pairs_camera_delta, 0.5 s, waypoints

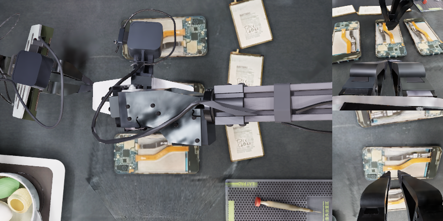R -29 -22 814, 4 -12 99, 100 5 -4, 9. L -135 -45 817, 86 17 49, -17 98 -3, 0. Camera 865, -2 -2 -100

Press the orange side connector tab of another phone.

R: position x=-15 y=+26 z=+10 rotation rx=+1.0 ry=+1.0 rz=+1.5 grip=-1 | L: position x=+32 y=+3 z=+6 rotation rx=+0.5 ry=+1.3 rz=+0.8
